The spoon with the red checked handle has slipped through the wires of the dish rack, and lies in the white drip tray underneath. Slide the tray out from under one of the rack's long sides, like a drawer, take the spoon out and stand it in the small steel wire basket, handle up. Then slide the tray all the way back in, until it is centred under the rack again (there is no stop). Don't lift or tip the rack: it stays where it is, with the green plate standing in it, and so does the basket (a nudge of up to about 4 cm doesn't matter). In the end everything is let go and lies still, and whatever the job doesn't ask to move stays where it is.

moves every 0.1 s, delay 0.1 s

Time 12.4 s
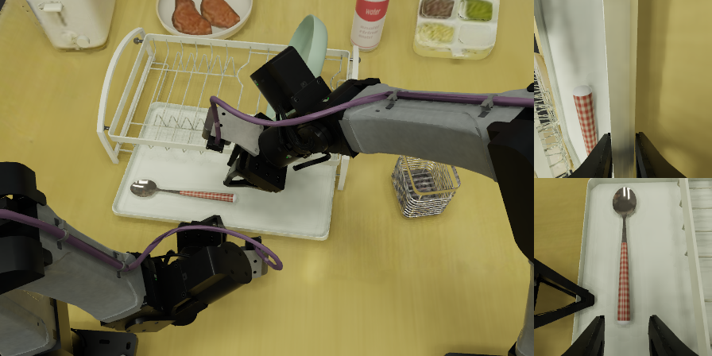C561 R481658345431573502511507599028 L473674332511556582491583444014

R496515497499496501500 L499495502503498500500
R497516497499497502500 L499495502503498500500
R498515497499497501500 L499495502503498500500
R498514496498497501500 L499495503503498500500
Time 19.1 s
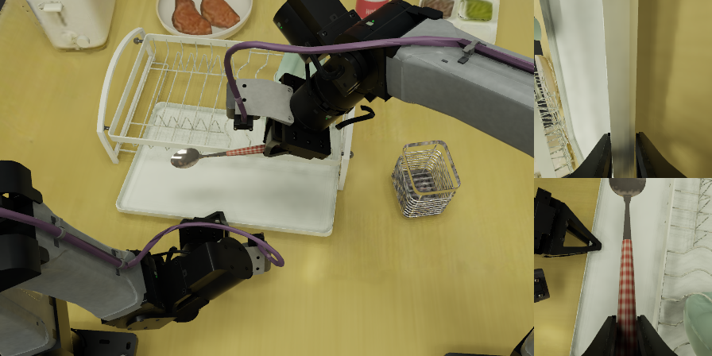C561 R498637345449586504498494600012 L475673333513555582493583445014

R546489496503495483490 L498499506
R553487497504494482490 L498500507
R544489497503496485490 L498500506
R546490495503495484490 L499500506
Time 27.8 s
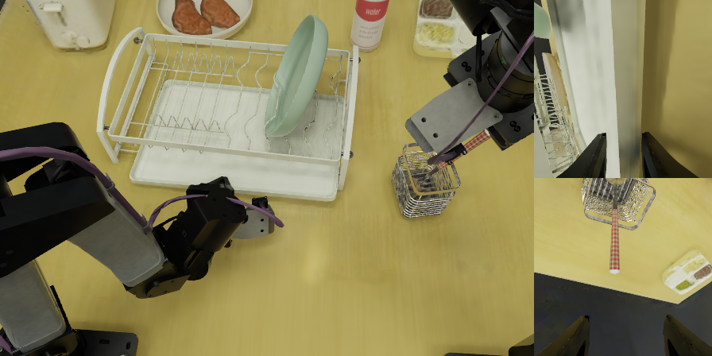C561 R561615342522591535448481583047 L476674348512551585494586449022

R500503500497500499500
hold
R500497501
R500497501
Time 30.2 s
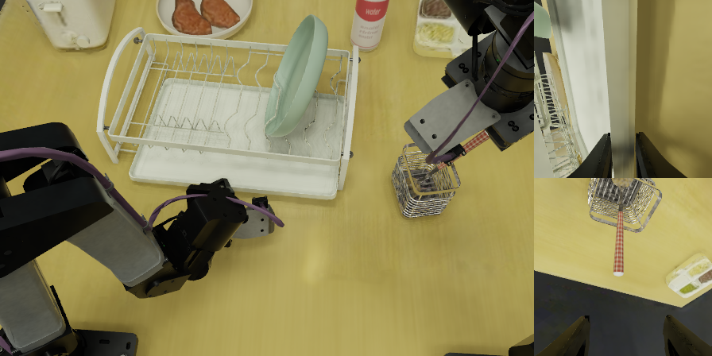C561 R561615342523592532447484584047 L476673348511551585494586449014

L498496501501500505500
L498496501501500505500
L498497501501500504500
L499499500501500503500
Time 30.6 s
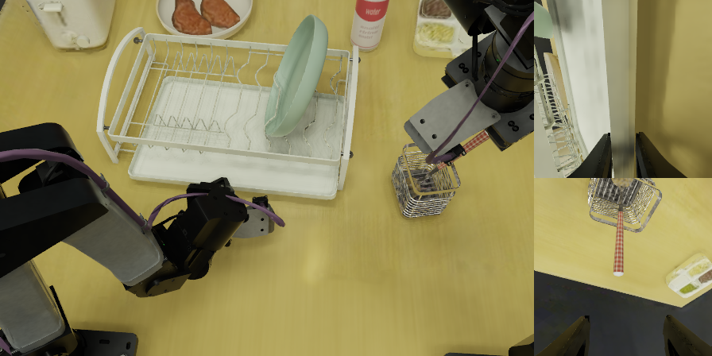C561 R561615342523592532447484584047 L475673348511551585492586449014

L499500500
hold
hold
hold
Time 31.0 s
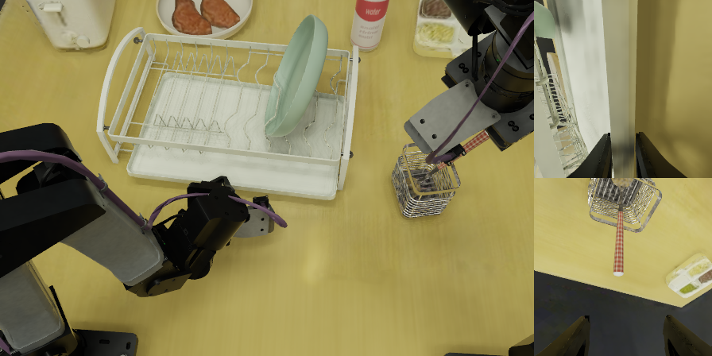C561 R561615342523592532447484584047 L475672348510550586490586450014

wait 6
L500501499501500500500
hold
hold
hold
hold
L499501500501499500500
L498501500
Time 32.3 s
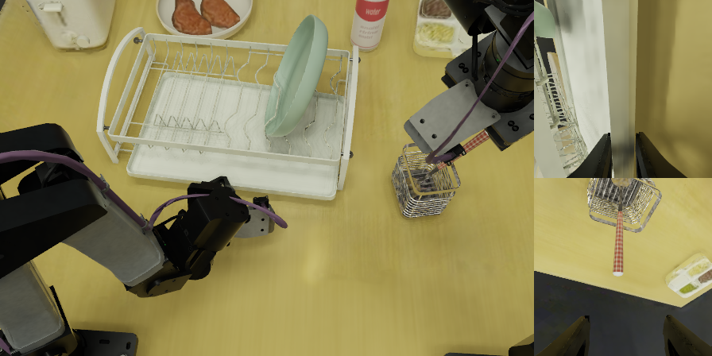C561 R561615342523592532447484584047 L475672348509550586490587451014

L496501501
L494500501501498500500
L495500501
L496500501
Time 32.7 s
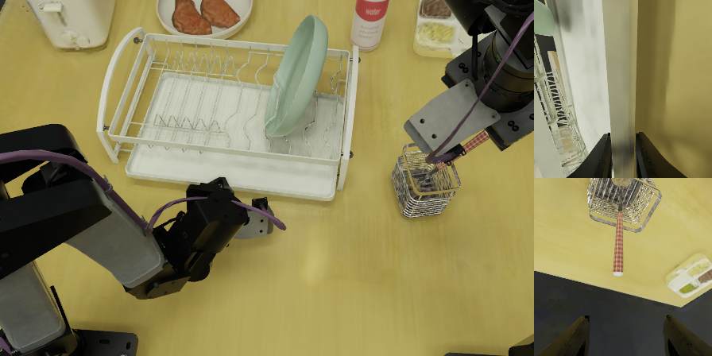C561 R561615342523592532447484584047 L475672348509549587490587451014

L498499502
L500499503
L501499506
L502499509500501500500
L503499513
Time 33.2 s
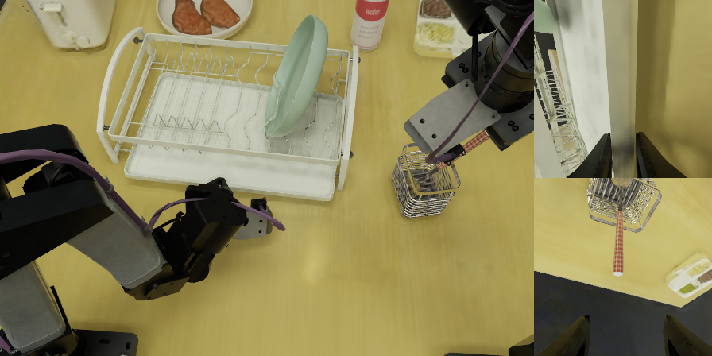C561 R561615342523592532447484584047 L474672348508549587491587452014

L505499516
L507499516
L508499516
L508499516
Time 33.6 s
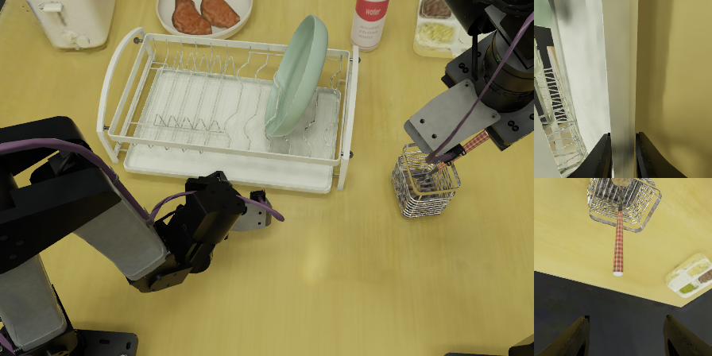C561 R561615342523592532447484584047 L474673351507549587491587452014

L509499516
L508499515
L508499514
L507499512
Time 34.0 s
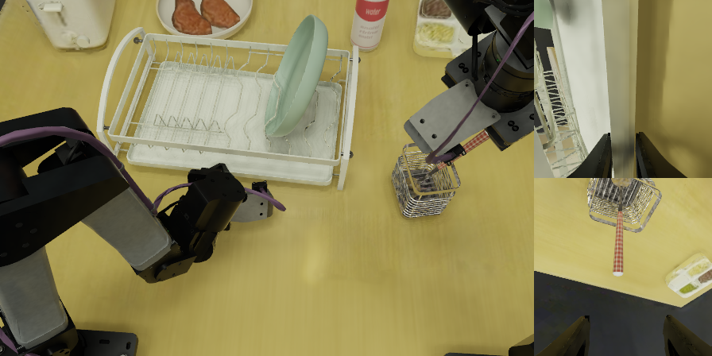C561 R561615342523592532447484584047 L474673356507549587491587452014

L507499512
L507499512500502499500
L507499510
L506499508
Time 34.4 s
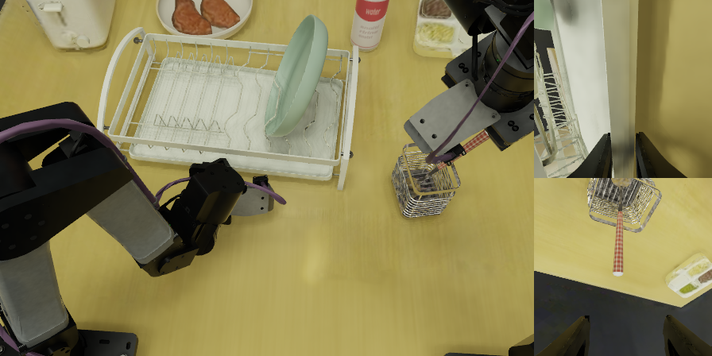C561 R561615342523592532447484584047 L475673358507549587491587452014

L504499507500501499500
L504498507
L504498506
L504498506
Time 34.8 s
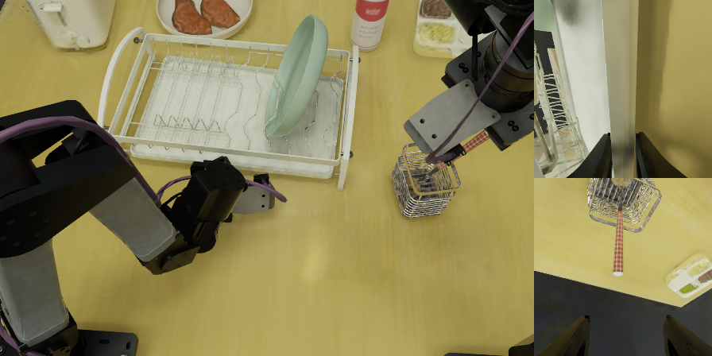C561 R561615342523592532447484584047 L475673359507549587491587452014

L504498505
L504498505
L504499504
L504499502
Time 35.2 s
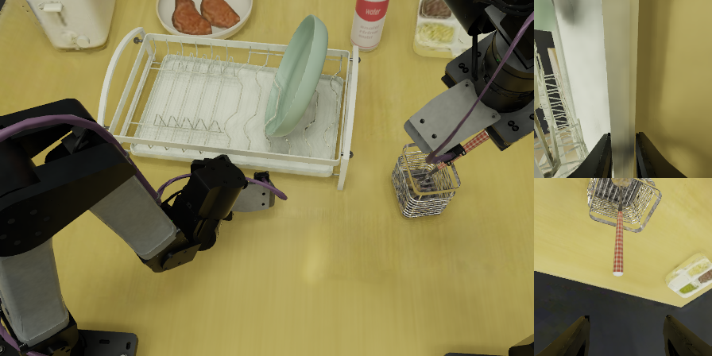C561 R561615342523592532447484584047 L475673360507549587491587452014

L503499501
L503499500
L503499500
L502499500
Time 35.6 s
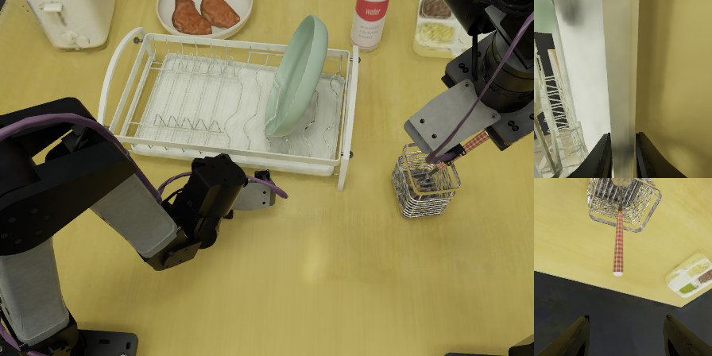C561 R561615342523592532447484584047 L475673361507549587491587452014

hold
hold
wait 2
L499499500
L498499501500498499500
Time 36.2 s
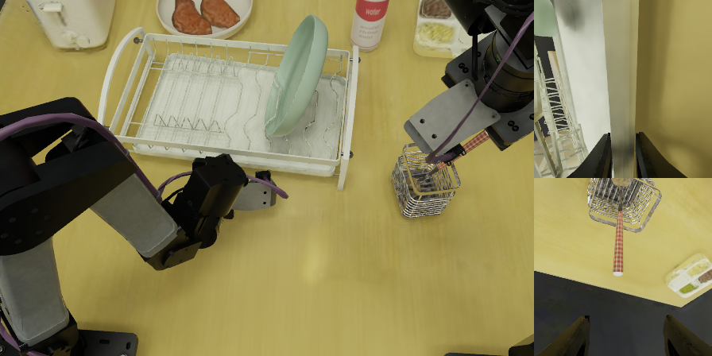C561 R561615342523592532447484584047 L476673361508549587491587452014

L497499502
L496499502
L495499502501497499500
L495499502501497499500
L496499502501497500500
L496499502501497500500
L496499502501497500500
L496499502501497500500
L496499502501497500500
L496499502501497500500
L496499502
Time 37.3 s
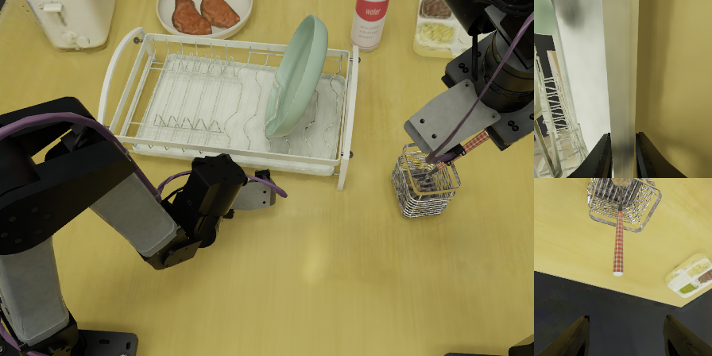C561 R561615342523592532447484584047 L475673361508549587492587451014

L498499501
hold
hold
hold
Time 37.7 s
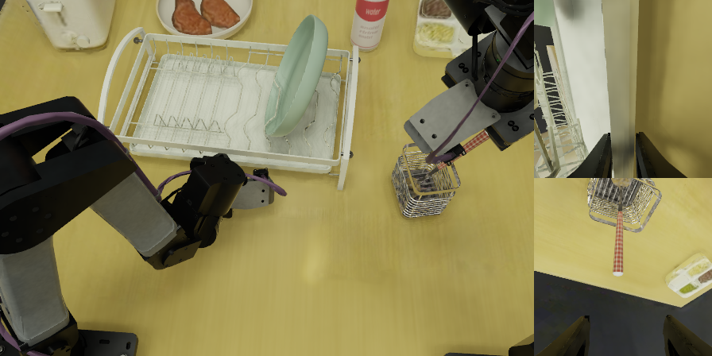C561 R561615342523592532447484584047 L474673361506549587492587452014

L502499500
L502499500
L502499500
L502499500
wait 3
L502500500
L503501500
L503501500
L502501500500500499514
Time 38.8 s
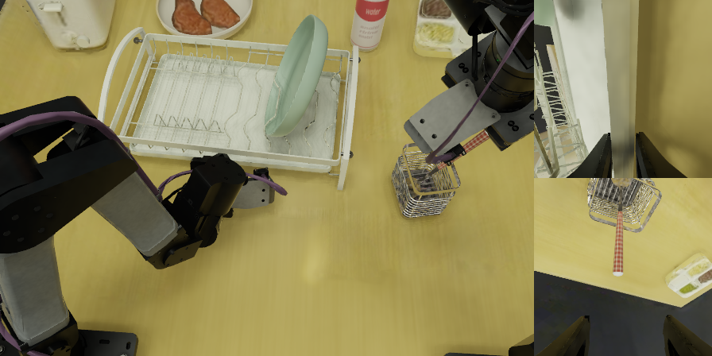C561 R561615342523592532447484584047 L474673361505549587493587452014

L501501500500500499513
L500501499500500500509
L500503498
L500503498
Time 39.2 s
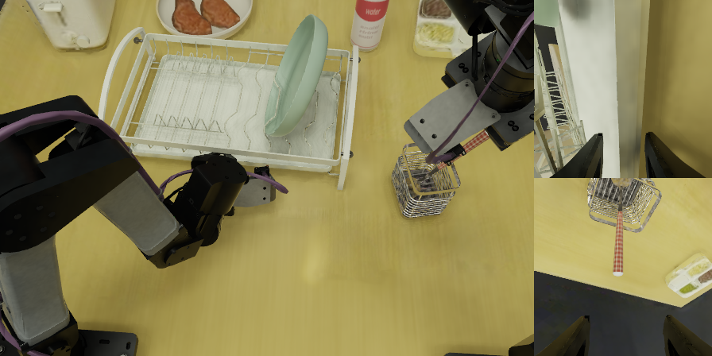C561 R561615342523592532447484584047 L475673362505548588494588453026

L499502498
L499502498
L499502498
L499499494
L498495490
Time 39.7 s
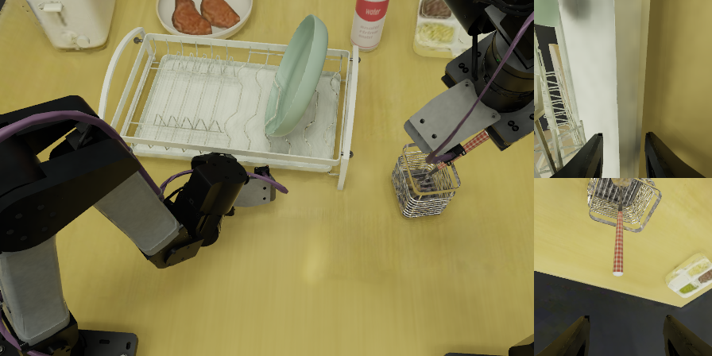C561 R561615342523592532447484584047 L475673362505548588494588453026

L498490484
L496486479
L494484476
L492484475
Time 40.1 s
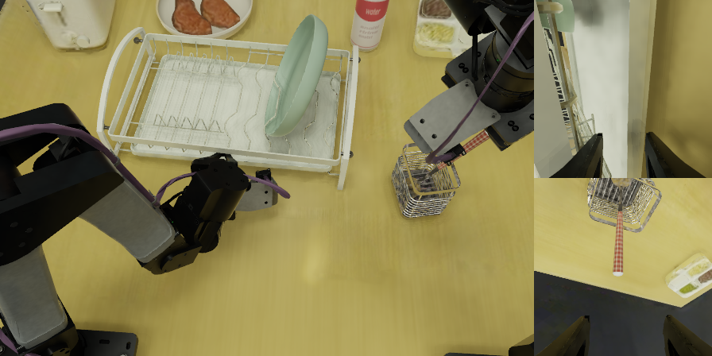C561 R561615342523592532447484584047 L476670359506547588495588454027

L490478473498499502508
L489472471498499502508
L487468467497499504515
L484470464495498507511
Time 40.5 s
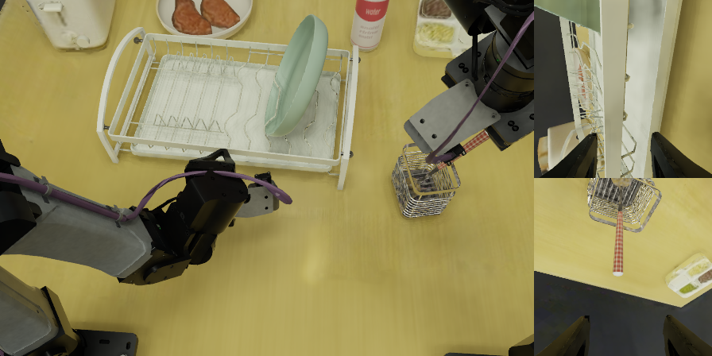C561 R561615342523592532447484584047 L477658351510544589498590456036

L483487473494498509506
L483501485495497510500
L484512492495497510500
L487511495496498508500
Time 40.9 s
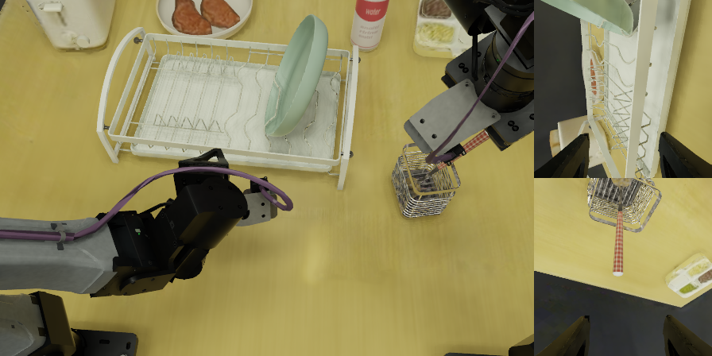C561 R561615342523592532447484584047 L476650344510545589498589455044

L491508496497499506500
L493506497497500505500
L495505498498500504500
L497502499
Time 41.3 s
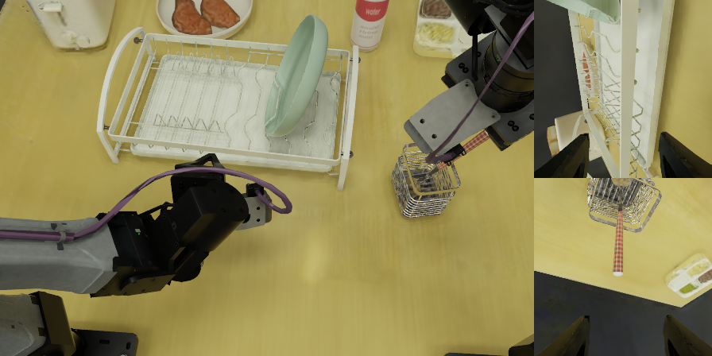C561 R561615342523592532447484584047 L474652343506547588494588453044

hold
hold
L501498500
L501498500
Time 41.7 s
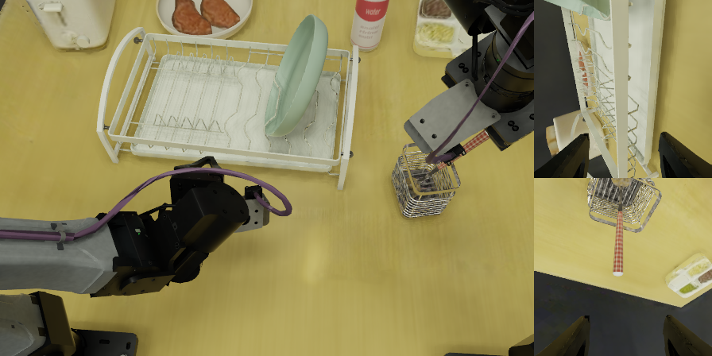C561 R561615342523592532447484584047 L473653342505548587492587452044

L501498500
L501498501
L501498501
L501498500
L502498500
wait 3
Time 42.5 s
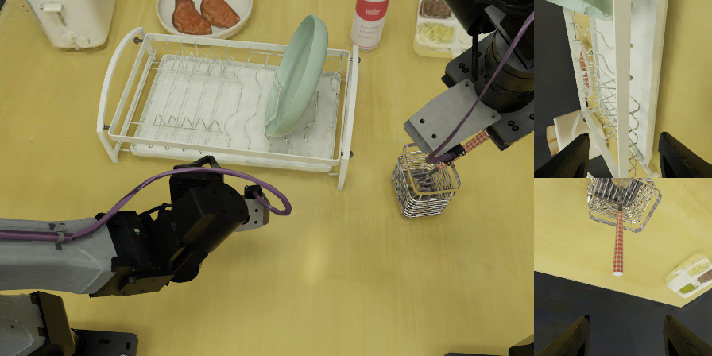C561 R561615342523592532447484584047 L473652342505548587493588452044

hold
hold
hold
hold
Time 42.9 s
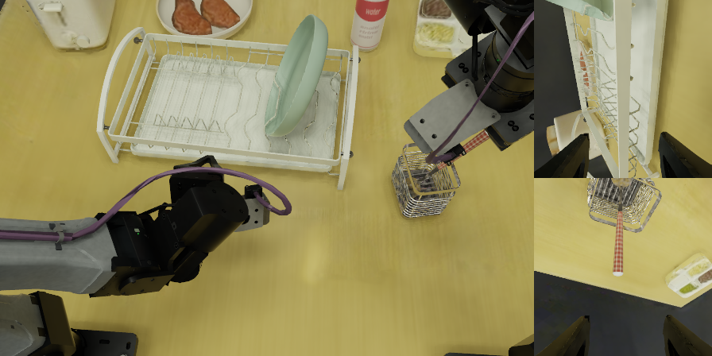C561 R561615342523592532447484584047 L473652343505548588493588452044

hold
hold
hold
hold
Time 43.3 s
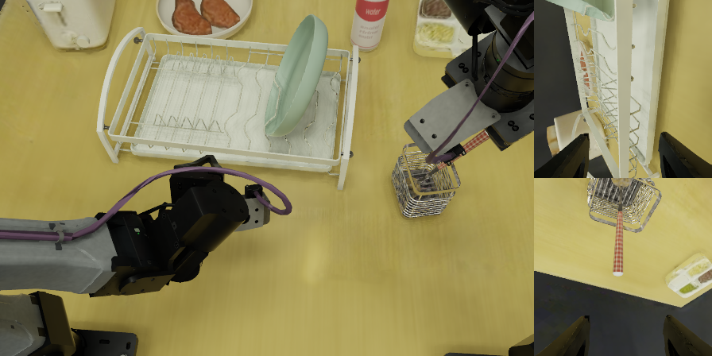C561 R561615342523592532447484584047 L473652343505548588493588452044

hold
hold
hold
hold
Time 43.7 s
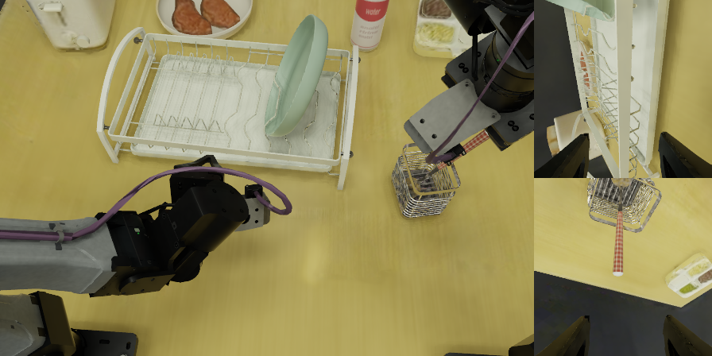C561 R561615342523592532447484584047 L473652343505548588493588452044

done
